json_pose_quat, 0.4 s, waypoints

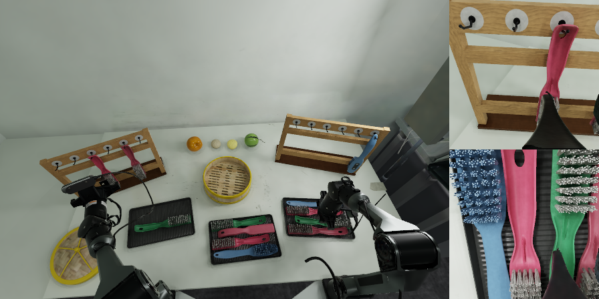R 242 -306 64, -2 -3 -100, -99 13 2, 29. L 346 508 259, 87 38 -31, 40 -91 0, 39. Camera -71 74 926, 62 -2 -79, -6 -100 -2
{"right": {"position": [0.242, -0.306, 0.064], "rotation": [0.018, 0.658, -0.753, 0.005], "gripper": 0.029}, "left": {"position": [0.346, 0.508, 0.259], "rotation": [0.122, -0.793, -0.166, -0.574], "gripper": 0.039}}

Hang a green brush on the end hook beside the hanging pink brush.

{"right": {"position": [0.241, -0.306, 0.039], "rotation": [-0.006, 0.655, -0.756, 0.027], "gripper": 0.030}, "left": {"rotation": [0.121, -0.793, -0.166, -0.574]}}
